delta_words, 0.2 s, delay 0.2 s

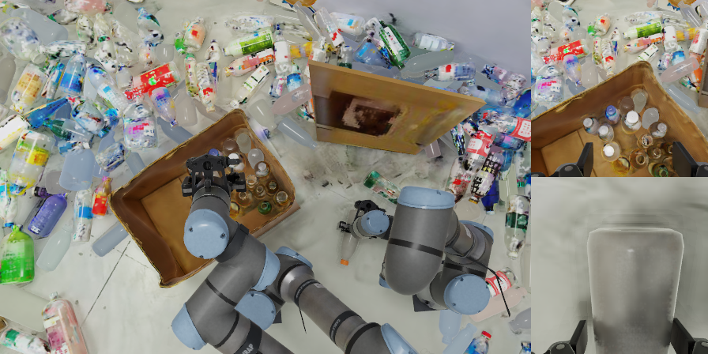R 339 1523 14, -3 99 -10, 96 0 -28, 75. L -116 934 151, -5 87 49, 100 2 7, 73. Camera 1550, 0 99 15, 100 0 0

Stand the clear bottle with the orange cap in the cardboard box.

R right 1 up 11 away 2 cw 1 tipleft 1 close 60 L close 11
